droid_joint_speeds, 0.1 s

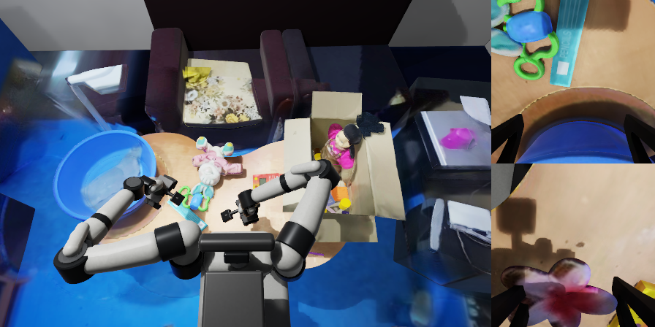R joints -87 25 -109 -125 44 54 -13, 217 -26 104, 0 0 -100, 94 33 0, 66. L joints -68 102 -79 -129 -16 -10 -61, 273 314 201, 1 0 -100, -87 49 -1, 89. Camera -129 -30 1271, 46 1 -89, -1 -100 -1

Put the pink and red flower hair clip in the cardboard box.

[0.07, 0.05, 0.04, -0.02, -0.07, 0.06, -0.03, 0.72, 0.00, 0.00, 0.00, 0.00, 0.00, 0.00, 0.00, 0.01]
